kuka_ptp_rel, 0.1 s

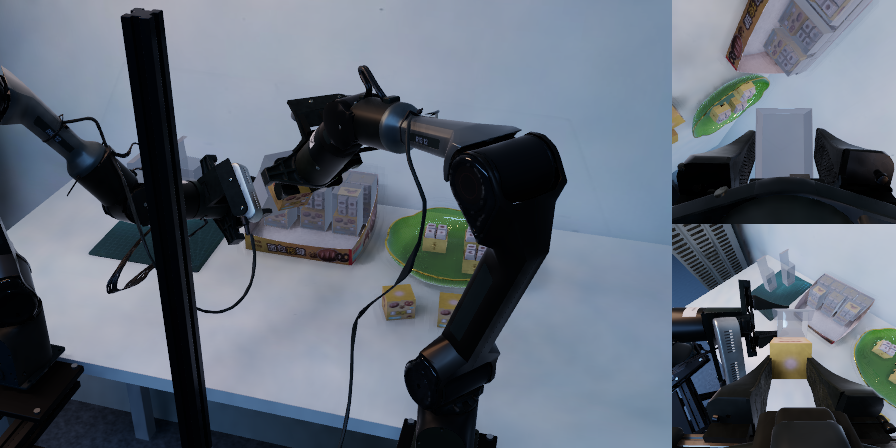R joints 48 72 -56 -3 33 7, 237 -31 247, 44 51 -74, 71 -70 -7, 39. L joints -48 84 -25 -25 -39 56, 295 51 184, 80 -50 -34, 59 52 62, 47. Camera -732 -358 803, 82 23 -52, 26 -96 0

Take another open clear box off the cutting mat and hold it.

R: PTP_REL {A1 -0.23, A2 0.53, A3 -0.64, A4 0.51, A5 0.15, A6 -0.36}
R: GRIP(28.9)
L: PTP_REL {A1 -0.01, A2 -0.01, A3 -0.02, A4 0.00, A5 0.05, A6 0.01}
L: GRIP(36.7)
